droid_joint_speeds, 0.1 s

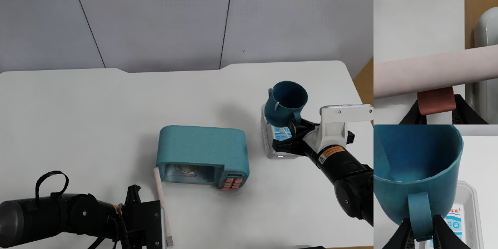R joints -4 61 -15 -13 -13 9, 296 -299 190, 84 6 -53, 6 -100 -2, 14. L joints -57 86 -30 -49 18 74, 102 32 99, -3 -50 -87, -100 -4 6, 19. Camera 11 -30 720, 49 -3 -87, -6 -100 0

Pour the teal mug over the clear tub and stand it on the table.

[-0.02, -0.02, 0.01, -0.07, 0.00, 0.05, 1.00, 0.00, 0.00, 0.00, 0.00, 0.00, 0.00, 0.83]
